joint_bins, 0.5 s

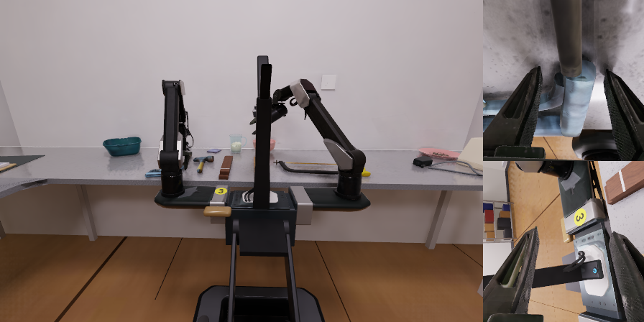R joints 33 134 -122 72 63 -16, 273 20 211, -49 77 -41, 46 -17 -87, 53. L joints 9 117 -57 36 4 14, 249 382 17, -21 2 -98, -10 -99 0, 48. Camera -787 40 389, 95 3 -31, 4 -100 0

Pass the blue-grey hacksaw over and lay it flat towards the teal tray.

128 128 128 128 128 128 154 129 111 102 172 127 129 229
